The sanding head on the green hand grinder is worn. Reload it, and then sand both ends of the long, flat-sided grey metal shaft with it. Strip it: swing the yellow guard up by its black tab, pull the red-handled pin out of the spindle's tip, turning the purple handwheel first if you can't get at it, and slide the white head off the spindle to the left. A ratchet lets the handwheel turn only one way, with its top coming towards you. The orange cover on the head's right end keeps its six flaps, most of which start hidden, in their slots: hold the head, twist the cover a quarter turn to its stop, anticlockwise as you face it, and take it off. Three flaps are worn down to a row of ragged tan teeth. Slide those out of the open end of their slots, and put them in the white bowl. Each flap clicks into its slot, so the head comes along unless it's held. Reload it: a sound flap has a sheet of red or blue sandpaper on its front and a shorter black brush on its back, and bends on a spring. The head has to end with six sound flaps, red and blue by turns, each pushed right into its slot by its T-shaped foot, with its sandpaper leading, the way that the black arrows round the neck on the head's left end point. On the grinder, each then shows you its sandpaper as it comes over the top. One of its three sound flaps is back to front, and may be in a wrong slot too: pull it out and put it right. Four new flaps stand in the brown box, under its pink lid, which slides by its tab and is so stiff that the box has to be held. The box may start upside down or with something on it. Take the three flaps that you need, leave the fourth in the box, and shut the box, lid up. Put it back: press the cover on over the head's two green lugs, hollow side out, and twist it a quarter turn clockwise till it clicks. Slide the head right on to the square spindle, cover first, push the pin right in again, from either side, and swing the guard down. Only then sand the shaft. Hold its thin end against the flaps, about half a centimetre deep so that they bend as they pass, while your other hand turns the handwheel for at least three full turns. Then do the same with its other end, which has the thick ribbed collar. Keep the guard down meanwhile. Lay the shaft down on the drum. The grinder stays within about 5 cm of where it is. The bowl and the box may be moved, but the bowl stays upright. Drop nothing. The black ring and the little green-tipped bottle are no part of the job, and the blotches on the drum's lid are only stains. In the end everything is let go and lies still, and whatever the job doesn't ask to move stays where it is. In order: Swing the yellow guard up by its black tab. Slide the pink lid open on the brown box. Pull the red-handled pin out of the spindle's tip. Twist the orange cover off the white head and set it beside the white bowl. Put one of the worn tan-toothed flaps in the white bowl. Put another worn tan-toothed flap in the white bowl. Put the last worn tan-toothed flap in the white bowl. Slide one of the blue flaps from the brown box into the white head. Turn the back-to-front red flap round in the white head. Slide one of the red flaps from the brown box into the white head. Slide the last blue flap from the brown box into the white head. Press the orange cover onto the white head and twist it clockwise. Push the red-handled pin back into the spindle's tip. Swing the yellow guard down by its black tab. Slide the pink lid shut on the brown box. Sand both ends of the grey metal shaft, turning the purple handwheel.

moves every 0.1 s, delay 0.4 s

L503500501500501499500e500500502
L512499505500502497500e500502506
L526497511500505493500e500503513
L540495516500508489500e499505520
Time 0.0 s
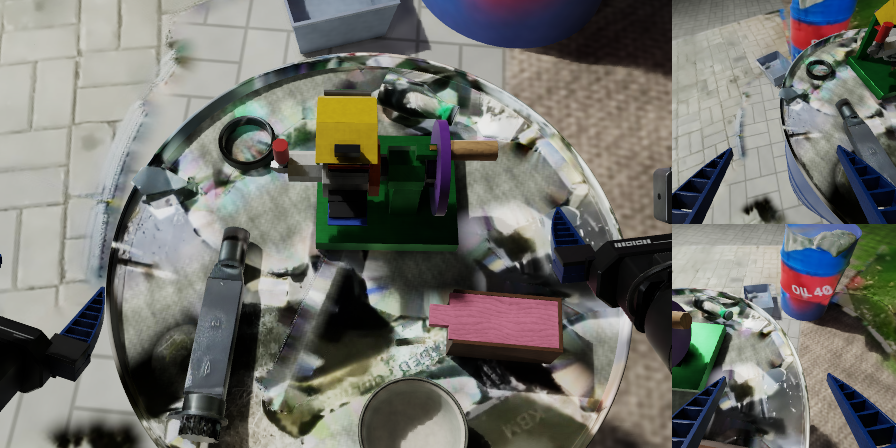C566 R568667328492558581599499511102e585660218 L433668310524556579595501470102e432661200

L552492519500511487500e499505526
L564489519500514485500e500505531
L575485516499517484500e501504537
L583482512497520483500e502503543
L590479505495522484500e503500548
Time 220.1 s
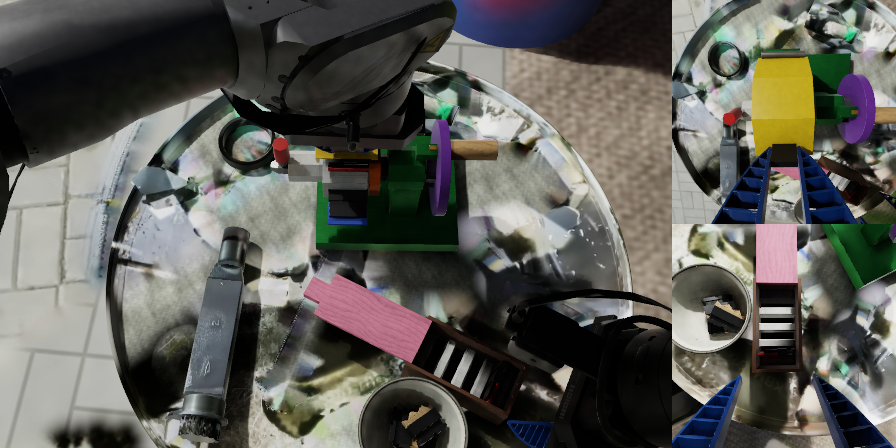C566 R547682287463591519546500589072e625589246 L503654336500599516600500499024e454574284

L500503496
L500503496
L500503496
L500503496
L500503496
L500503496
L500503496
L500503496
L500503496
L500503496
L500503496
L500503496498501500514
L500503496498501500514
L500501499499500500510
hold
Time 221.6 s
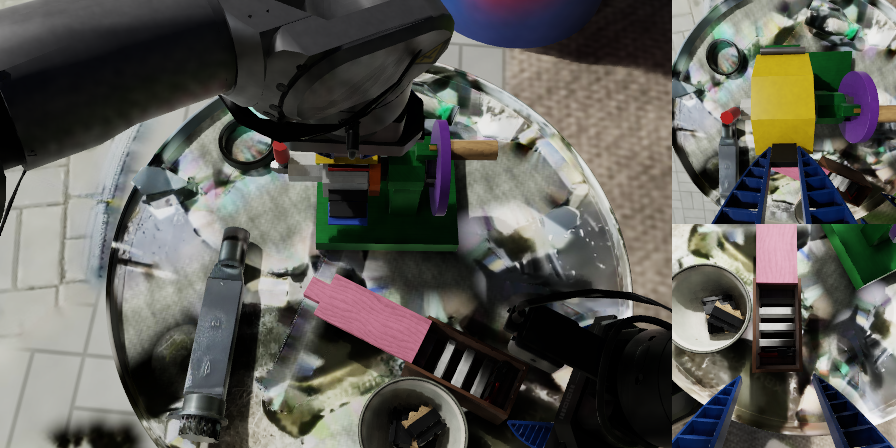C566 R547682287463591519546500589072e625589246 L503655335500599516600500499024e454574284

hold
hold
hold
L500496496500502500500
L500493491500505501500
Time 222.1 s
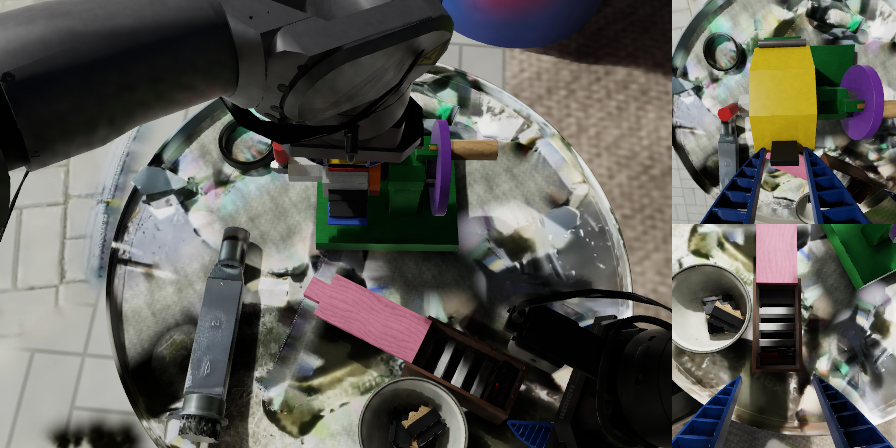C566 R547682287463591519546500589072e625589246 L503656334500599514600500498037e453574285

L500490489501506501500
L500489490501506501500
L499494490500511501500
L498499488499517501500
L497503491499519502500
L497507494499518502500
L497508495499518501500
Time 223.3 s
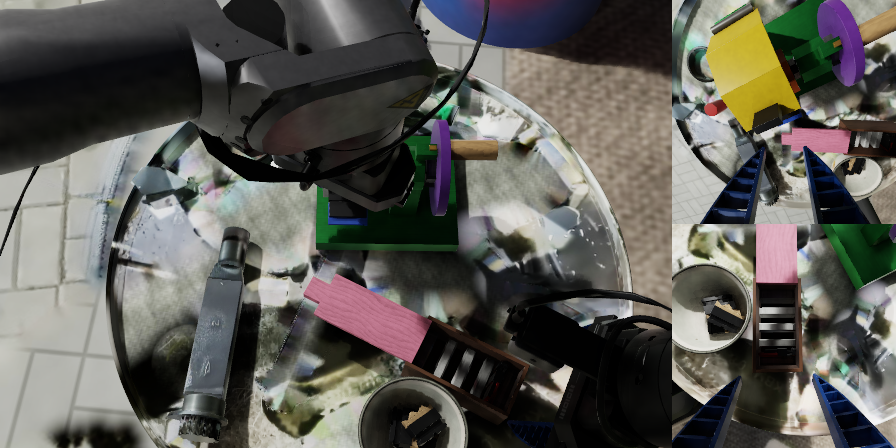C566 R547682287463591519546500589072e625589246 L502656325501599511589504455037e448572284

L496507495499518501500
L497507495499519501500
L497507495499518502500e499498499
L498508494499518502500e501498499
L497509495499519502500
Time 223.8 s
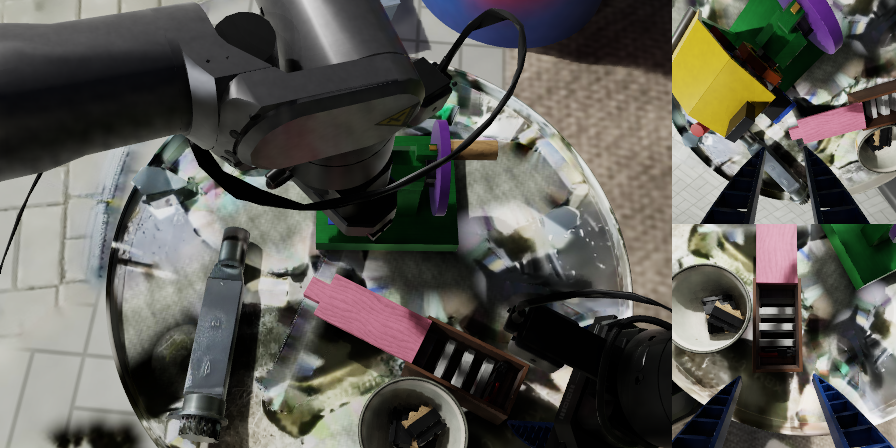C566 R547682287463591519546500589072e625589246 L500659322501600508568505427037e446575284

L497509495499519502500
L496511495498518502500
L497510495498519501500
L497511494499519502500
L497511494499518502500
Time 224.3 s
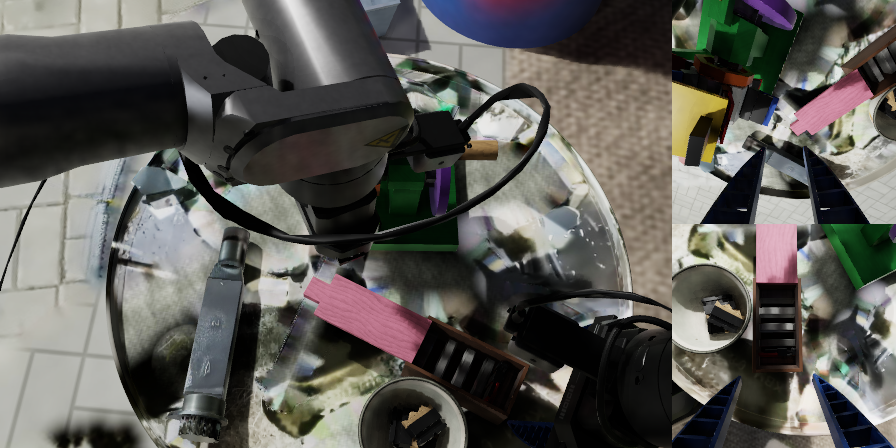C566 R547682287463591519546500589072e625589246 L499663319501600505538505408037e445576285

L497511494499518502500
L497511495499518501500e501501500
L499507496499511501500
L498506498499508502500
L499507498499512501500
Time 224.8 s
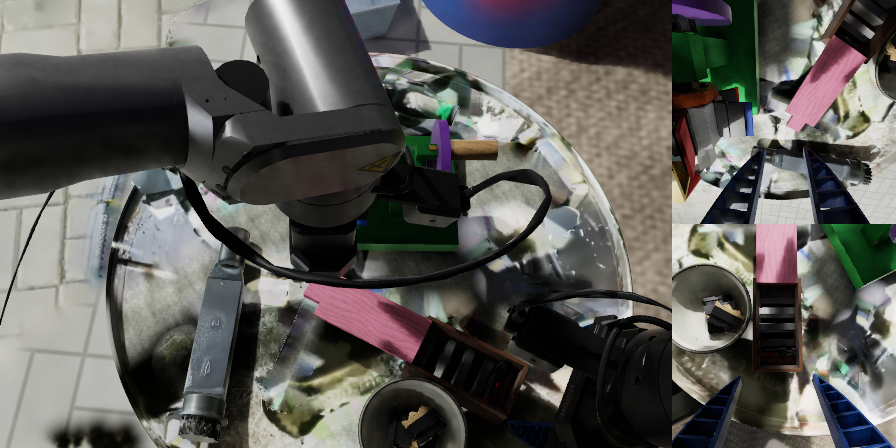C566 R547682287463591519546500589072e625589246 L497669317499600503504503400037e444579285

L497509497500512501500
L498506498500506501500
L498506498499505501500
L498507499499506501500
L498507499500506501500
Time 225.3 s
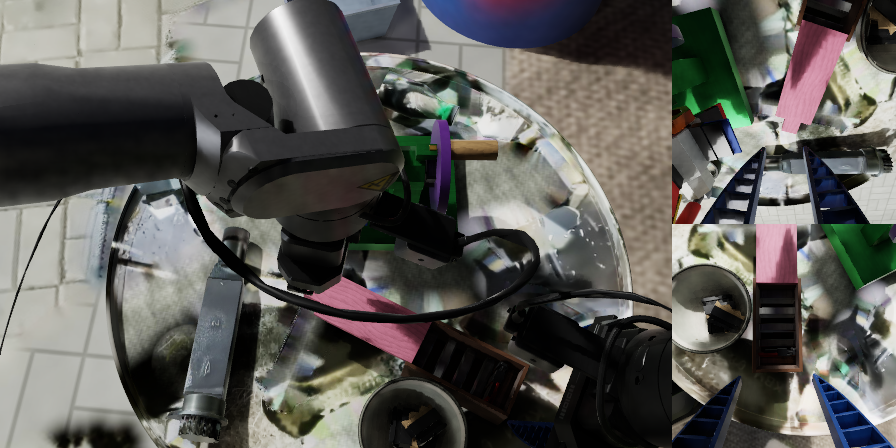C566 R547682287463591519546500589072e625589246 L497673315497600502480501402037e445580286

L498506499500506500500
L498506498500506500500
L498506498500504501500
L499504499500504501500
L499504499500504500500
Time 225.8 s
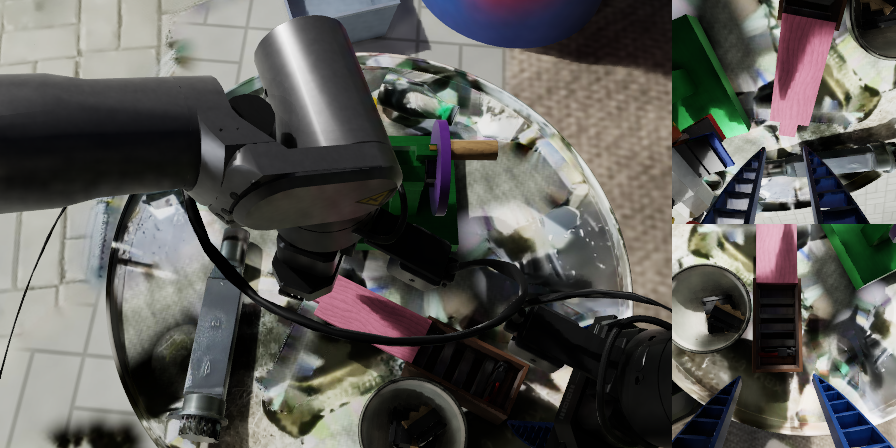C566 R547682287463591519546500589072e625589246 L496676314496600501469500405037e445582286

L498505499500503500500
L498506498499503501500
L498505499499504501500
L499505500500504501500
L498505500500503500500
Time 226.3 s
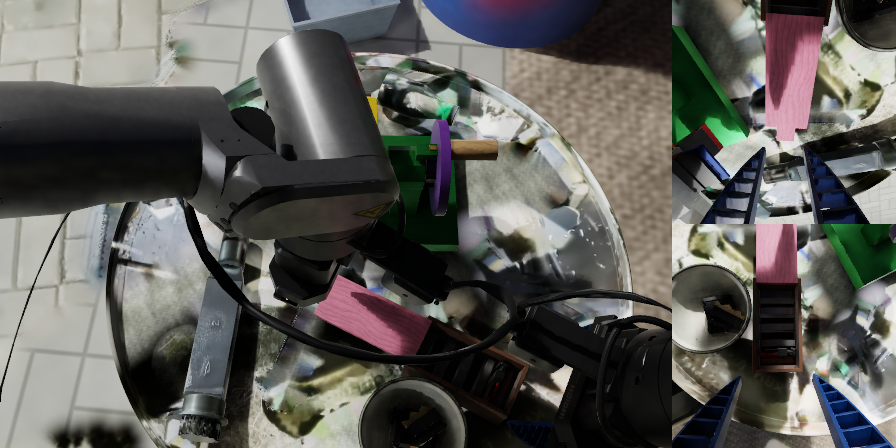C566 R547682287463591519546500589072e625589246 L496678313496600501462500408037e445583287

L499505499500503500500
L498505499500503501500
L499504499
L499502499
hold
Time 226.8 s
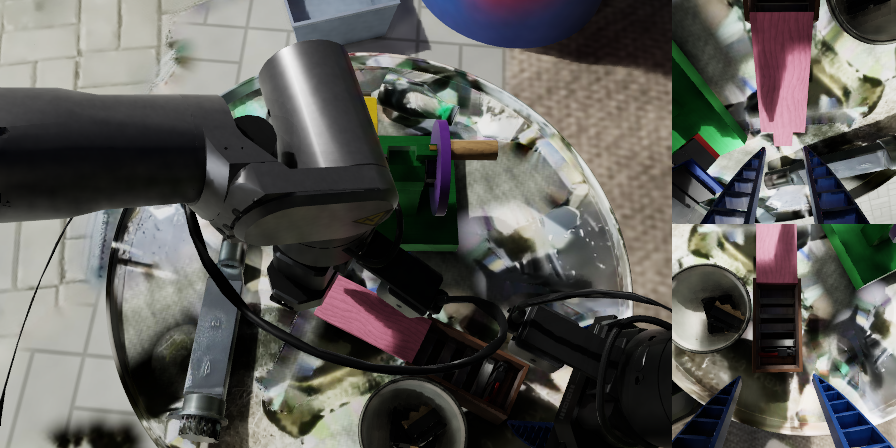C566 R547682287463591519546500589072e625589246 L495680313495600501456499410037e445584287

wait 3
R499503501501501501500 L499506503501501499500
R499506501502501503500 L499511505
R499505498 L498510502501501500500
R501506498500500503500 L499510501
R499506500502500504500 L500513499
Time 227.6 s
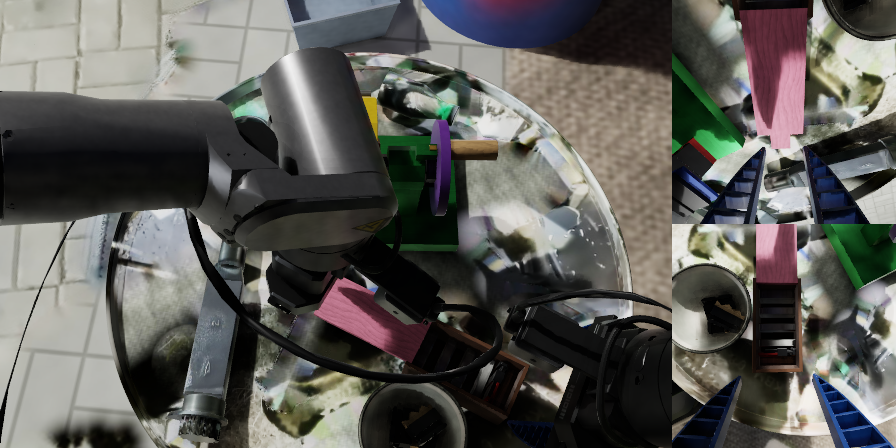C566 R547682287463591519546500589072e625589246 L495682313495600501453499412037e445585287

R501509500502501504500 L499515499e499516502
R500507499501501503500 L499513501e498516502
R499510501501501503500 L501507500
R496512503502500504500 L501502500
R494515501501500504500
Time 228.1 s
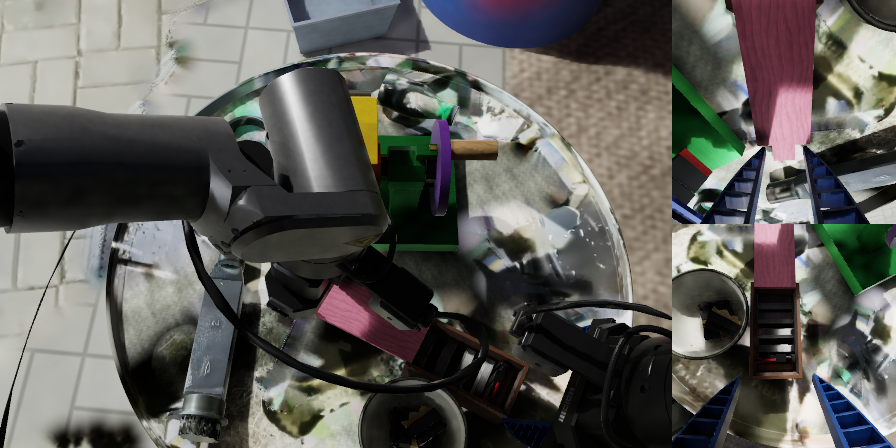C566 R546685287457588523546499589072e626590244 L495688314495600503452500412037e445588287

R493515501501500504500
R496509500
R496509500500500502500
R494511502502500503500
R495510501501500503500
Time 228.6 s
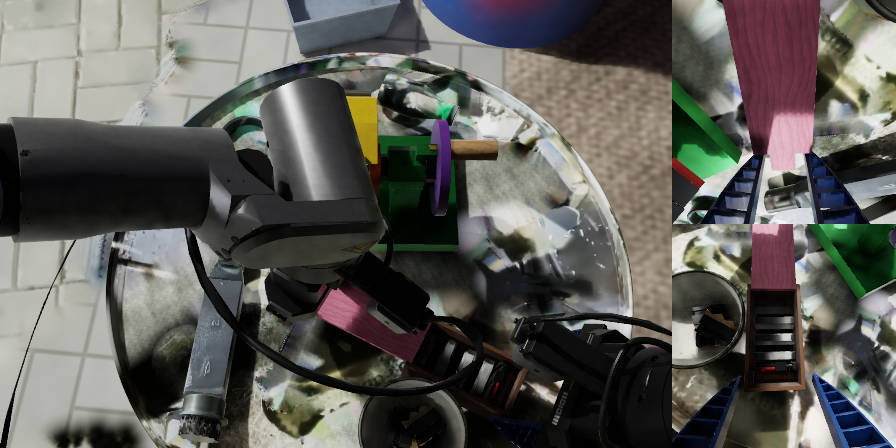C566 R544690289452584526546499589072e627594243 L494690314495600502452500412037e445591288

R498506499
R499502499
R499501499500500500473 L500500500500500500463
R499501499500500500473 L500500500500500500463
R498500499499500500485 L500500500500500500478
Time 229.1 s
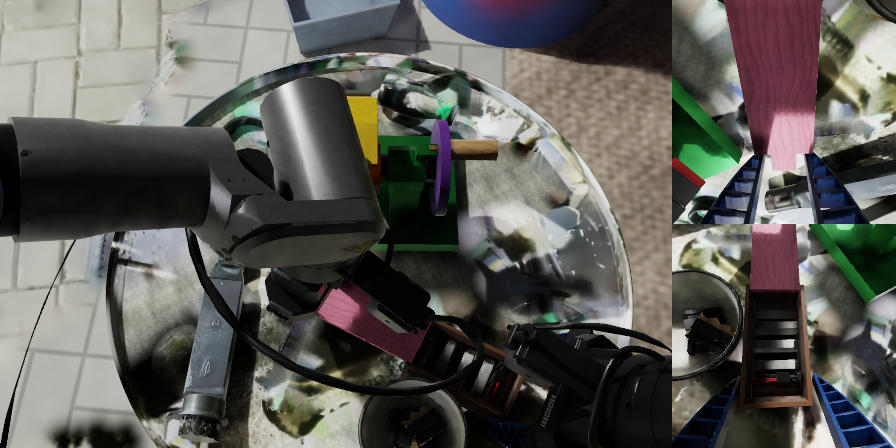C566 R542694290448581528546499589072e626598243 L495690314495600502452500412037e445591288

R499500499500500500487 L500500499500500500479
R499500499500500501487 L500500499500500500479
R499500499500500501487 L500500499500500500479
L504500497
L507500495499500499490
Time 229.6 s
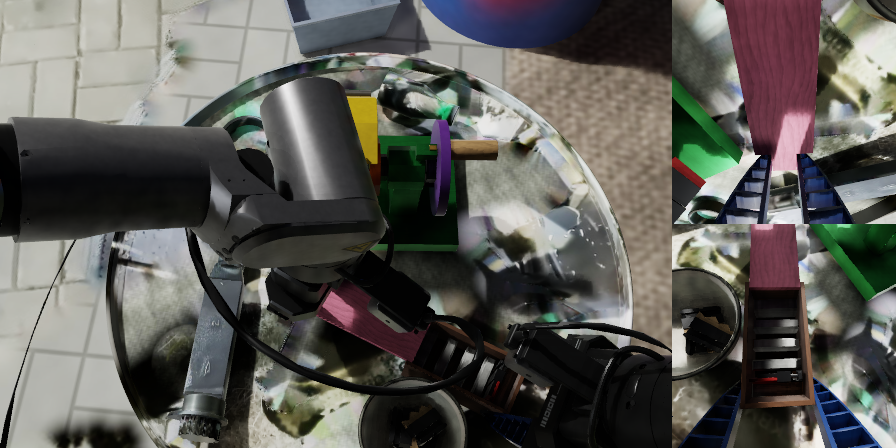C566 R542694290448581528547500589058e626598243 L495690314496600503452500412022e445591288

L512500493498500498490e502506501
L514500491498500497490
L513500492
L513500492499501497490
L515500491498501497490
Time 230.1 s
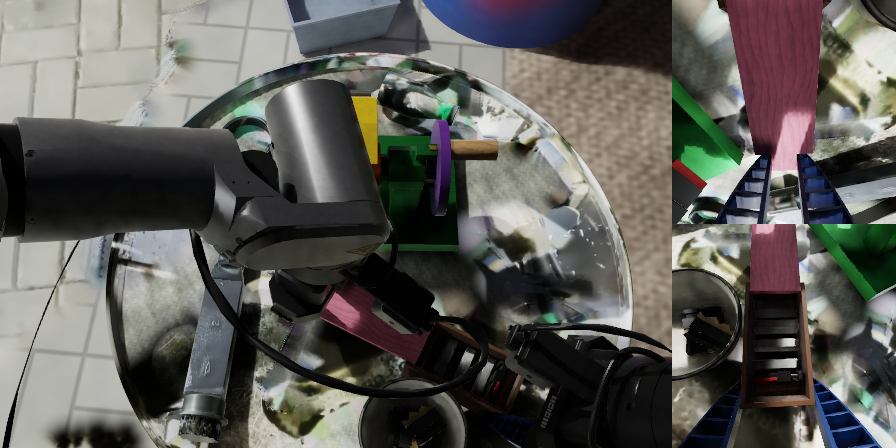C566 R542694290448581528547500589058e626598243 L496690313496600502453500412022e445592288

L514500491498501497490
L514500491496500494490
L515500491495500491490
L512500492495500491490
L512500493495500492490
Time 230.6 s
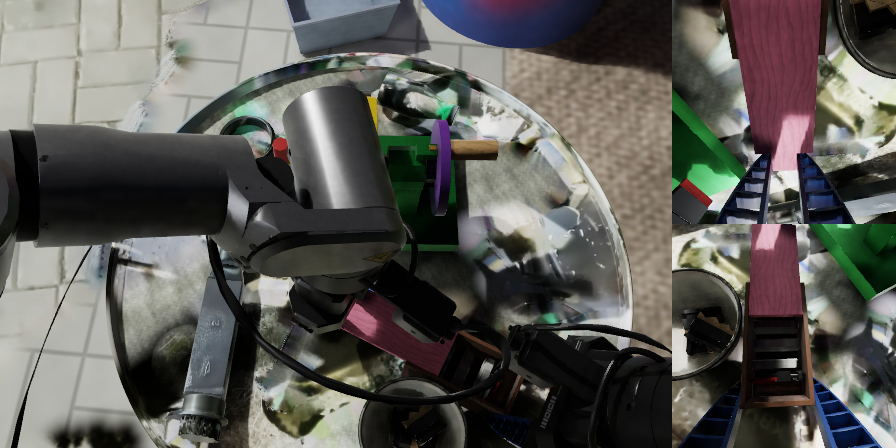C566 R542694290448581528547500588058e626598243 L502690310500600500453500412022e446594288

L512500492495500492490
L511500493496500492490
L508500494497500494490
L508500494497500495490
L509500494497500495490
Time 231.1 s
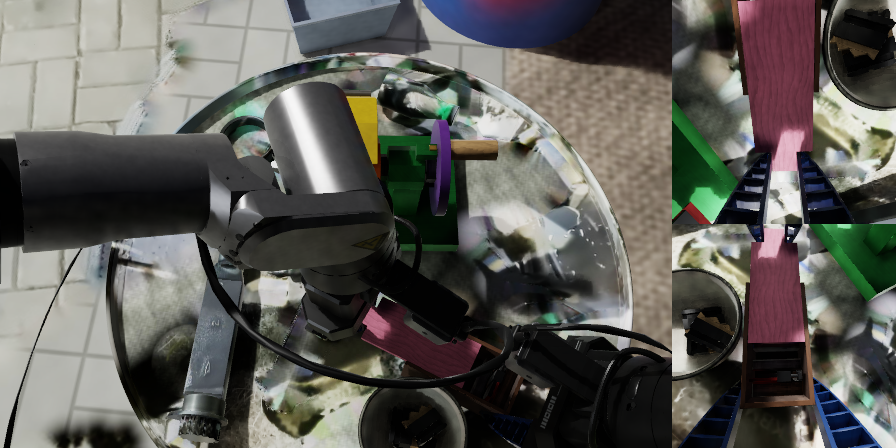C566 R542694290448581528547500588058e626598243 L508690307513599493453500412022e443596288

L508500494497500495490
L507500495497500495490
L506500495497500496490
L504500496498500497490
L504500496498500497490
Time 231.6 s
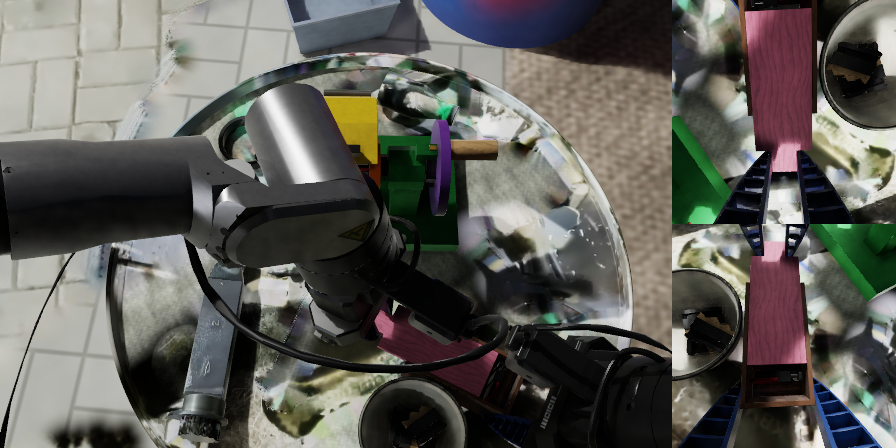C566 R542694290448581528547500588058e626598243 L512690305523597488453500412022e441599288

L505500496498500497490
L506500495498500497490
L506500495498500496490
L505499496497500496490
L505499496497500497490
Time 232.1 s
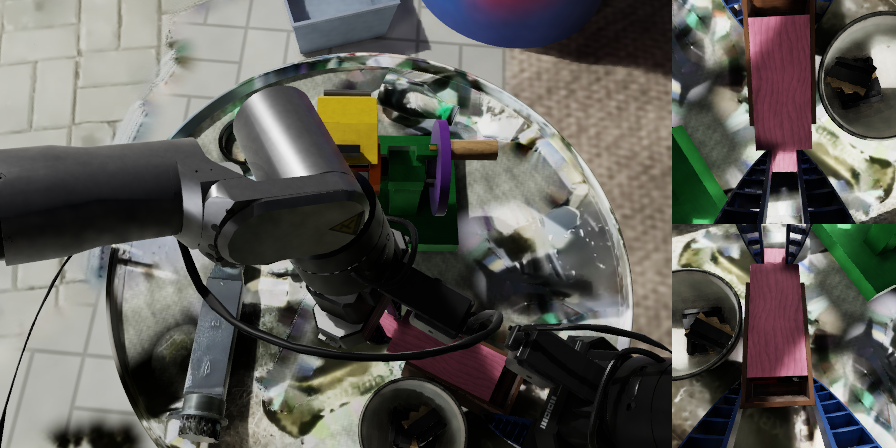C566 R542694290448581528547500588058e626598243 L514690304529595485453500412022e439601287

L505500496498500497490
L505500496498501497490
L505500496498501497490
L506499495498500497490
L506499495498500496490
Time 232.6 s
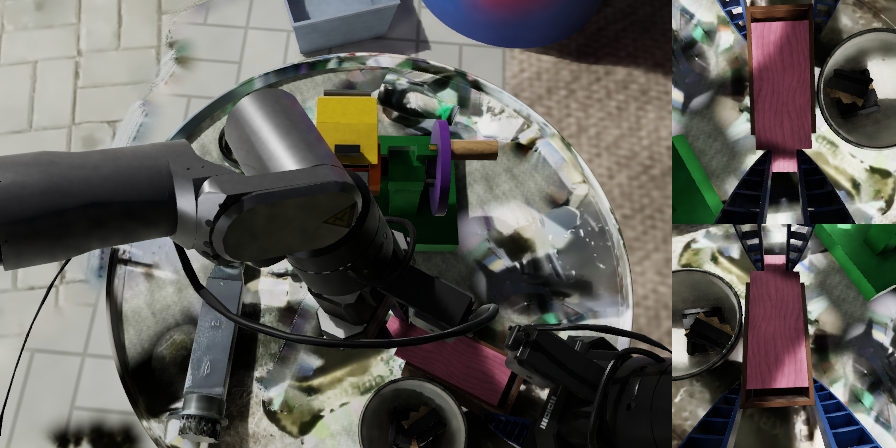C566 R542694290448581528547500588058e626598243 L516690302534592482453500412022e438603287

L504500496
L502500497
L501500498
L501500498
L502500498
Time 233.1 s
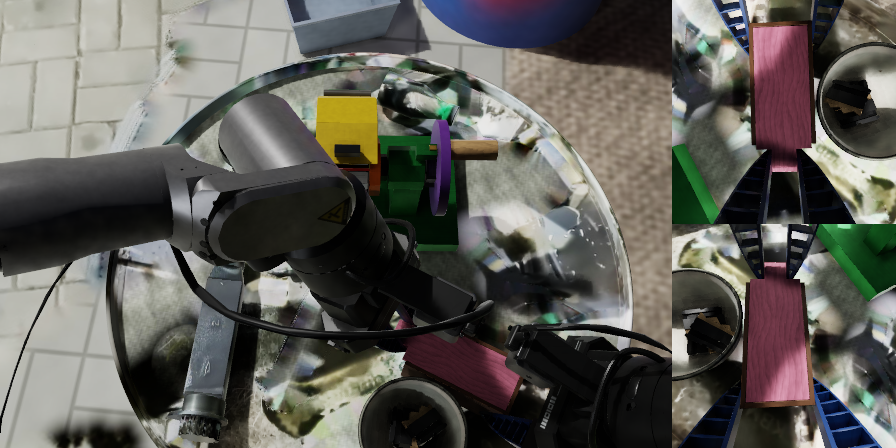C566 R542694289448581528547500588058e626598243 L518690301538590480453500412022e437605286

L502500498
L501500497
L501500497
L501500498
L502500498
L502500498
L501500497
L501500497
R500500500500500500517 L501500498500500500515
R500500500500500500517 L501500498500500500515
R500500500500500500512 L501500498500501500513
hold
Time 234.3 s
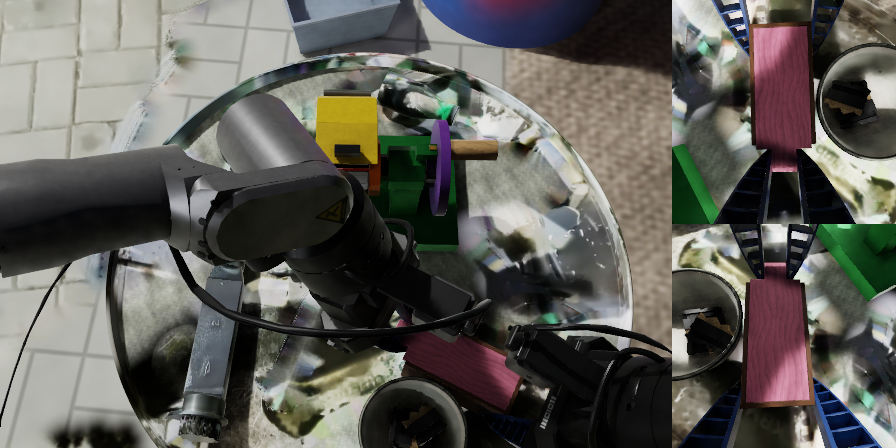C566 R542694289448581528547500588058e626598243 L518690301539590479453500412022e437605286

hold
hold
hold
R503495499 L497494501
R506490497 L495489502
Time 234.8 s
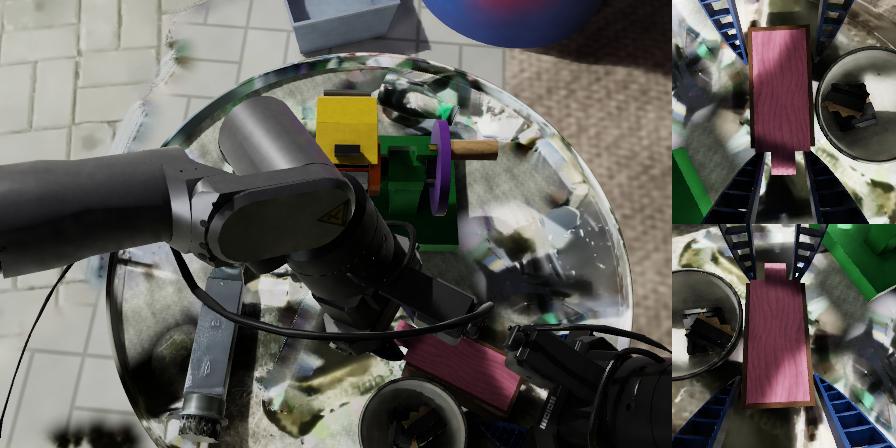C566 R542694289448581528547500589073e626598243 L519690301539590479453500412036e437605286

R507491498 L497489503
R507491497 L496489502501501500500
R508489496 L494487502501502500500
R507491498 L495489503
R507491498 L493492502501504501500
R507489497 L489492501502507501500
R506490498 L492493503502504501500
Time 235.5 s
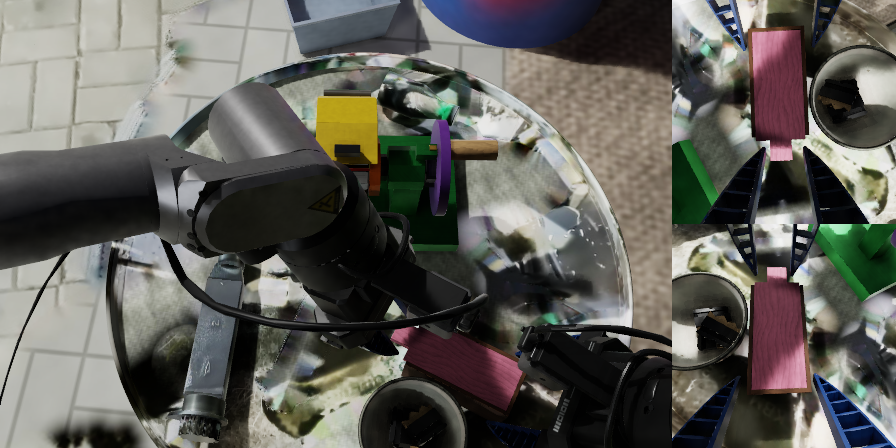C566 R544690288447581527546500589073e627594241 L516686301538590479452500412036e435603286

R504489499 L490497501503506501500
R504487499 L488499500503510501500
R504489500 L489499501502507501500
R502490504500499499500 L490499501503506501522
R501489507501498499500 L487499501504509502522
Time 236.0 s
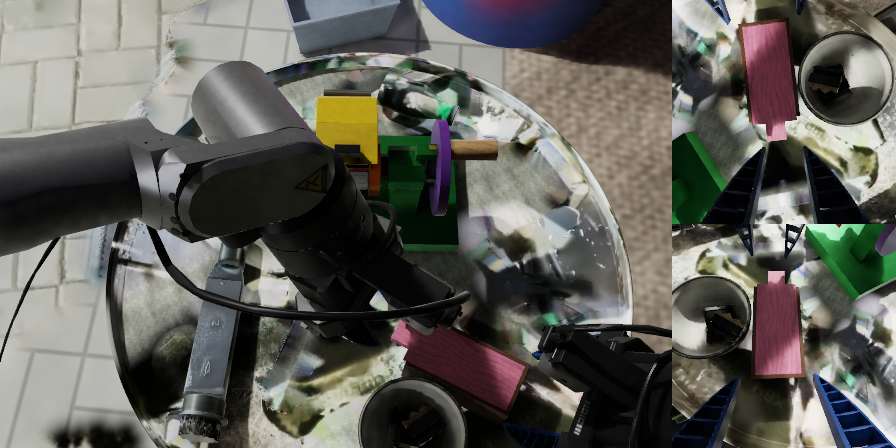C566 R546685287447581527546500589073e628588238 L512682302535591478445501417036e433600286

R502490509 L489499500502508501512
R502492511501499499468 L488500500502508501500
R501492513501498498468 L486500500503509502500
R500493512502498499481 L489500500503507502500
R499494512502498500500 L489500500503507501500
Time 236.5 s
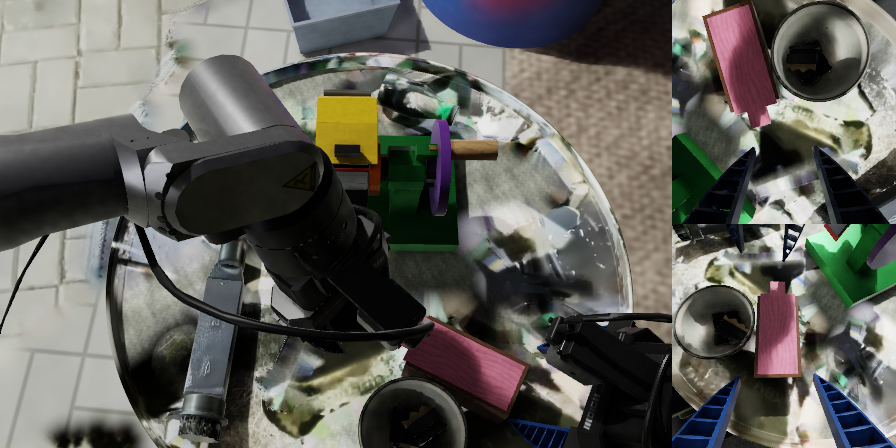C566 R547680287447581526544500590073e628585236 L506682302529593478432504427057e431599285

R499494514501498499500 L486500501503509501500
R500495512 L488500501502508502500
R499495512502498499500 L488500500503508502500
R499495513502497499500 L487500500504509501500
R499495512 L488500500502507501500
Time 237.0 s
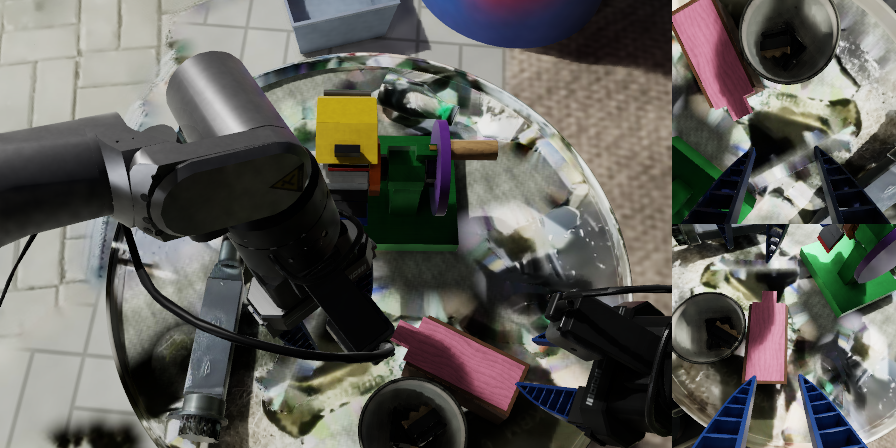C566 R546677292447581526541498591042e628584238 L500682302524595479422506438058e430598285

R500495513501498499500 L488500500502507502500
R499494513501497499500 L486500500503509502500
R499494513 L488500500503508501500
R500495512501498499500 L488500501503508501500
R499495513501497499500 L486500500503509502500e497490498
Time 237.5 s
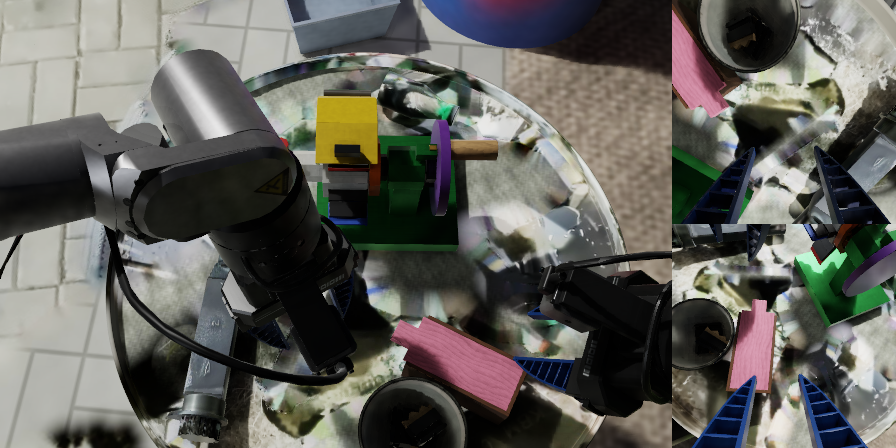C566 R546674298447581525537495593042e627585241 L494682302518596480413506451058e427596284

R499495512 L489500500502507502500e498489499
R499495512502498500500 L489499501503508502500
R499494513502497499500 L486500500503510501500
R500495512 L488500500503507501500
R499494512501498499500 L488500500503507502500
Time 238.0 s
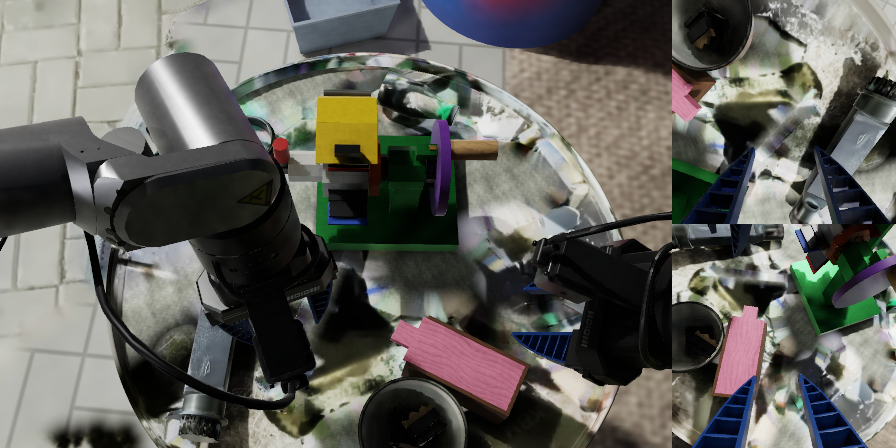C566 R545672303447582524532494594042e625586245 L487683302512598482406506465058e425594283

R499494513501497499500 L487500500503510502500
R499494512e498507505 L489500500502507501500
R499495512501499500500e498507505 L488500500502507501500
R499495513501498500500 L486500500503510502500e494491496
R499496511501498499500 L488500500503507502500e496491497
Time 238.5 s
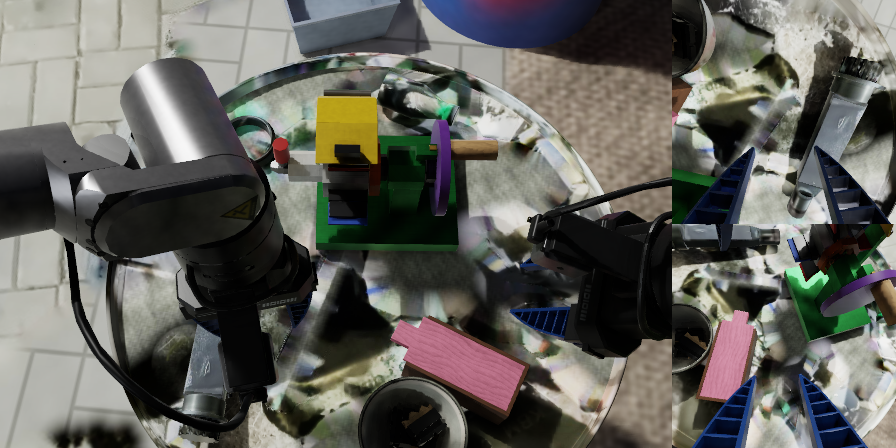C566 R544670308447582523528491596042e624587248 L481682302507599486402505481058e423592281

R499495512502498499500 L489500501503507501500
R499494513502497499500 L486500500503510501500
R499494511 L488500500502508501500
R499494512501498500500 L490500499502507501500
R499494513501497499500 L488500500503508502500
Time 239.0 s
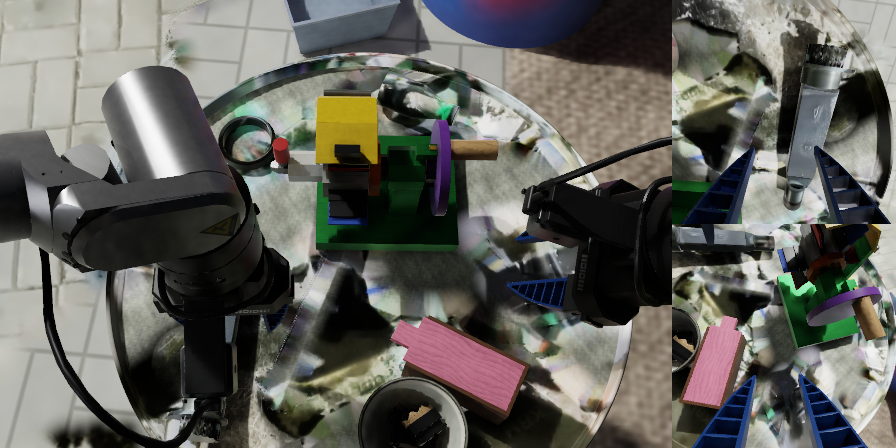C566 R544668314447582522524489597042e622589251 L475683302503599490400503495058e420589280

R499495512 L490500500502506501500
R498494511501498500500 L496500500
R499494513501497500500
R499494512
R499494512501498499500 Le502495500
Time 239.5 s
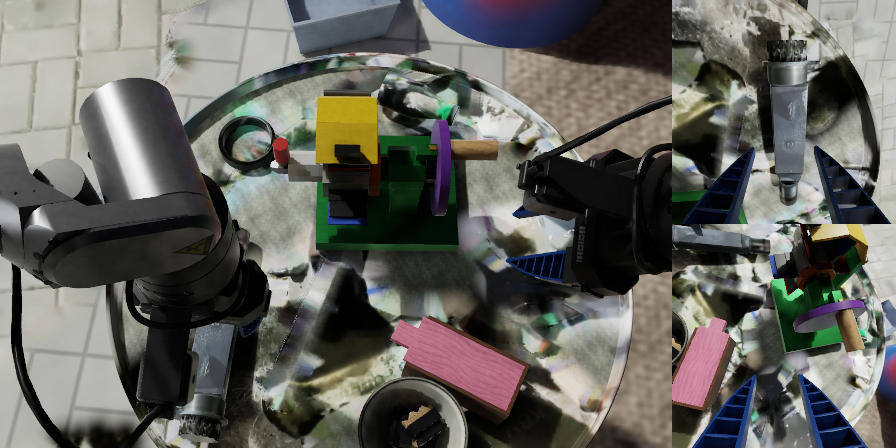C566 R543665320447582522519487597042e620590255 L470683302500600494401500510058e417588278

R499494513502497499500 Le502495500
R498494511
R499495510501498500500
R499494512501497499500
R499494512
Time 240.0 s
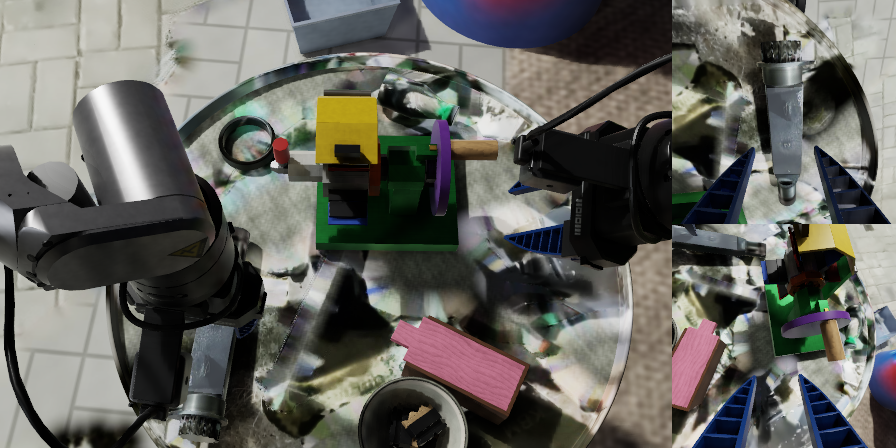C566 R542663325447582520514485598042e617591258 L469683302500600494401500511058e416587277

R498494510501498500500
R499495510
R499495510501499499500
R499496508501498499500
R499496507e496505505
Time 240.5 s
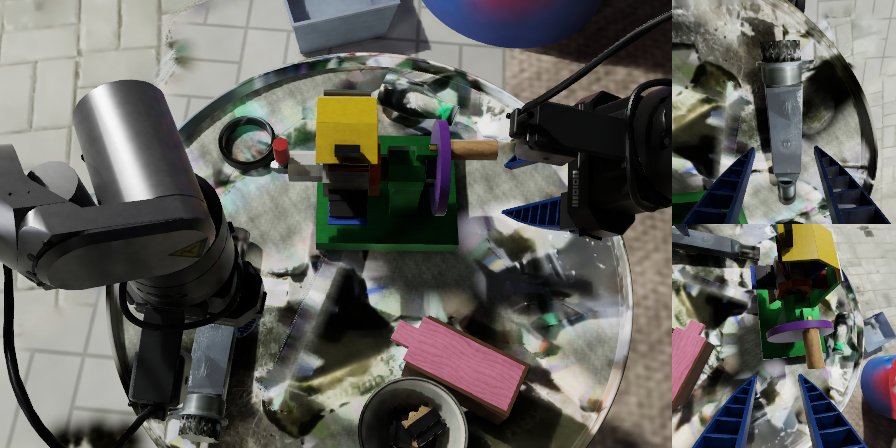C566 R542661330447583520510483598042e615592262 L469683302500600494401500511058e416586277

R499496507
R499498506501499500500
R500499506
R500497505
R500496505500499500500
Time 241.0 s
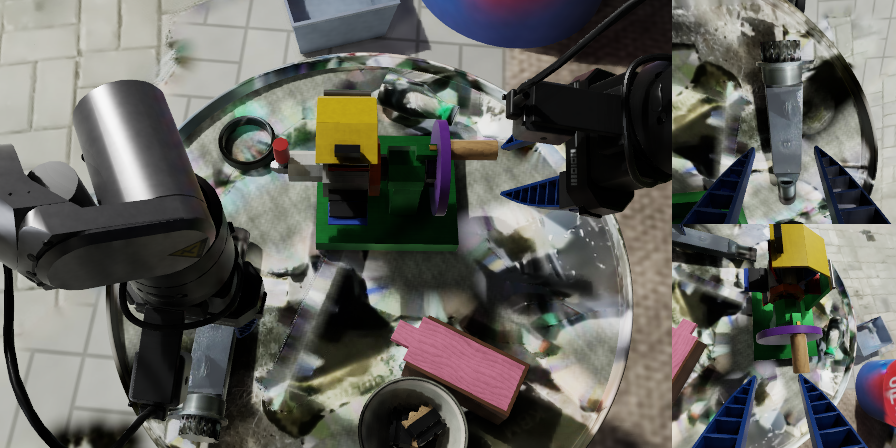C566 R541659334448583519507481598042e612593265 L469683302500600494401500511058e417586277

R500497504
R499498504
R499497504501499500500
R499497505
R500497505
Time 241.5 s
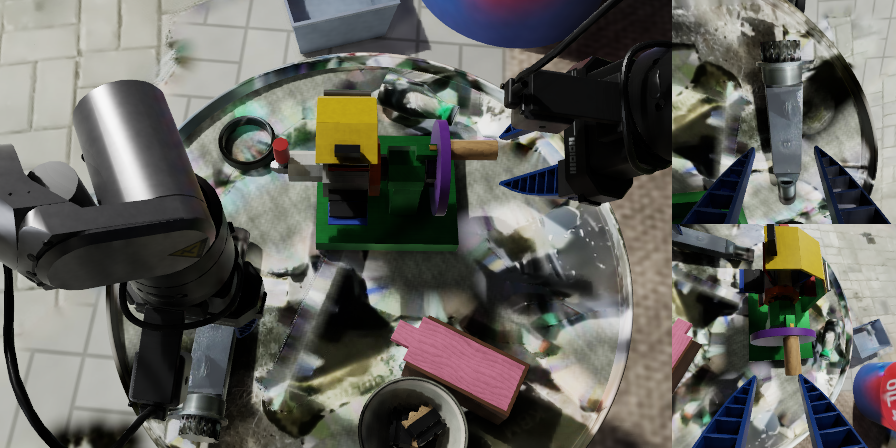C566 R541658336447583519505481598042e610594266 L469683302500600494401500511058e417586277

R500497505500499500500
R499497505
R499497505501499500500
R499497504
R500498502
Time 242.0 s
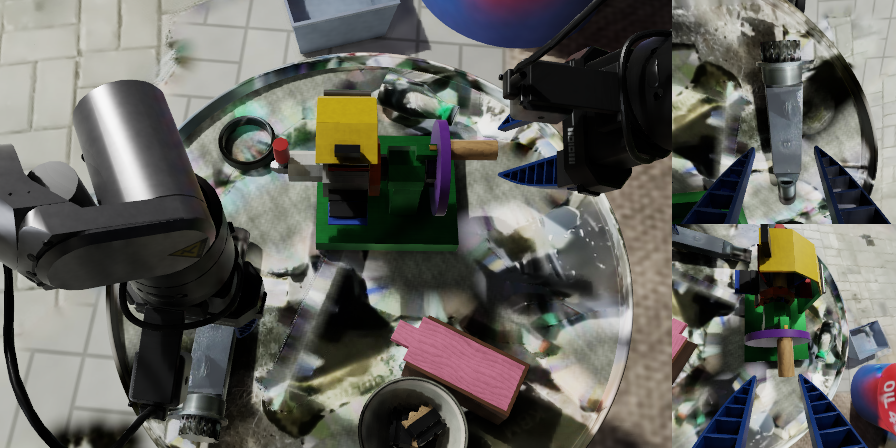C566 R541657338447583519503480598042e609594268 L469683302500600494401500511058e417586277

hold
hold
hold
R497504502 L500503500
R494509504 L500506500
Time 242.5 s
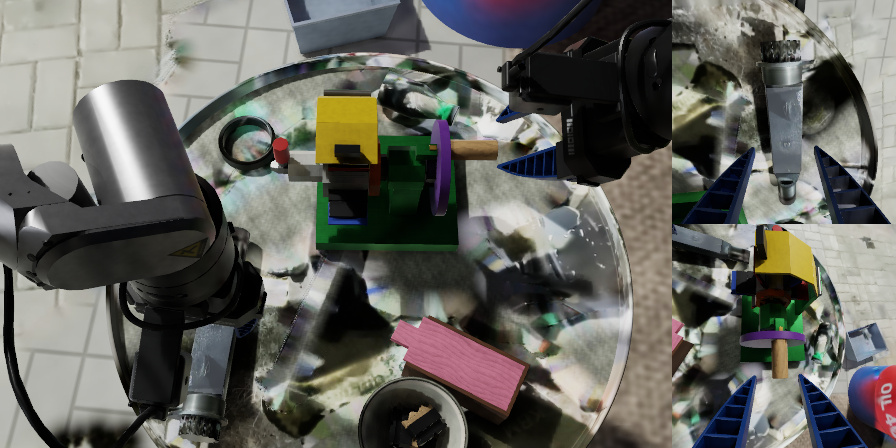C566 R540657340447583519502479598042e607594269 L469683302500600494401500511058e417586277

R493513504 L499508500
R495512503499499499500 L498508500
R495512503 L498508500
R494513504 L499509500
R493513504 L499510500
R494513503 L499509500
R498508501 L498511500
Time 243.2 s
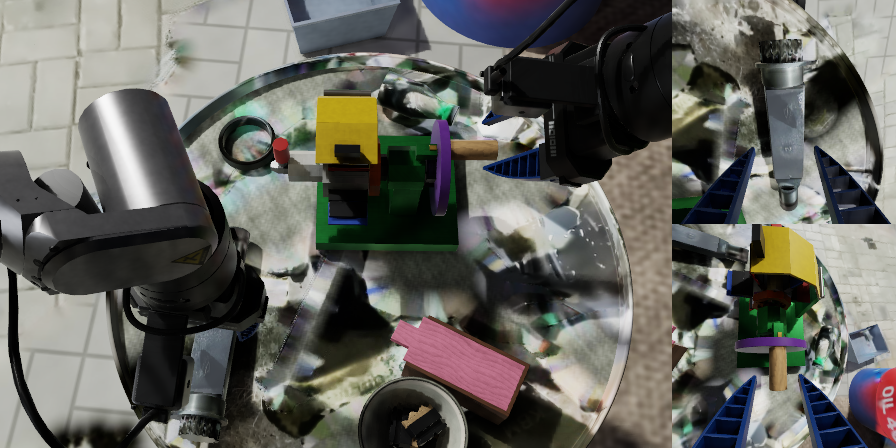C566 R537661342447583518501479598042e605596271 L469685302500600494401500512058e417588278

R500504500 L498514501
R501502500 L498514500
R501502500 L499514500
R501502500 L499515500
R501502500 L498512500
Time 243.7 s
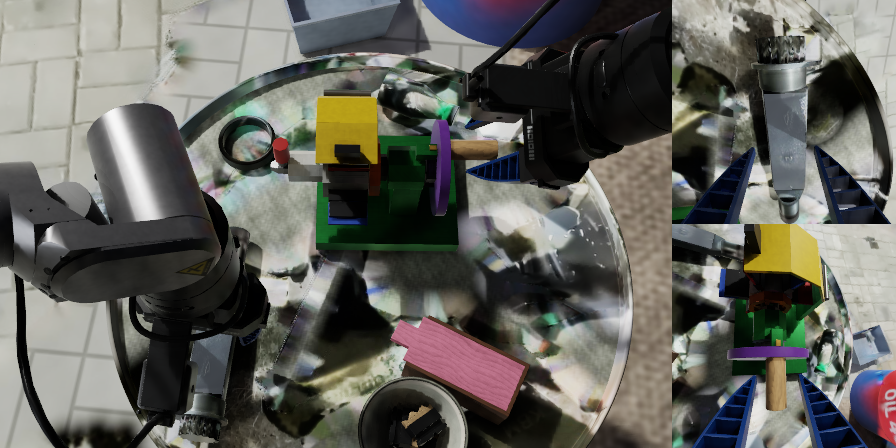C566 R534665343447583518501479598042e602598273 L469690302500600494401501512058e418590279

R501502500 L498506500
L499502501
R501501500500500500460 L499501500501500501460
R501500500500500500460 L499501500501500501460
R500500500500500500472 L499500500500500500460
